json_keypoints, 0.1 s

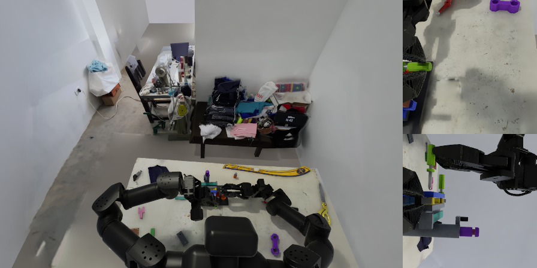R 406 -19 125, -8 99 8, 100 7 3, 10. L 319 18 141, 4 -50 -87, -8 86 -50, 13. Camera -62 75 1182, 63 3 -77, 7 -100 1
{"right": {"points": [414.8, -138.0, 115.1, 390.9, -19.8, 124.4, 420.6, -17.6, 125.3]}, "left": {"points": [314.5, 78.2, 244.7, 318.0, 32.5, 132.6, 320.5, 4.3, 148.9]}}

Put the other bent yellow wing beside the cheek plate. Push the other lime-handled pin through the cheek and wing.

{"right": {"points": [414.8, -138.0, 115.1, 395.8, -19.4, 124.5, 415.7, -18.0, 125.1]}, "left": {"points": [319.6, 78.3, 245.7, 323.7, 26.8, 136.9, 325.3, 9.6, 147.0]}}
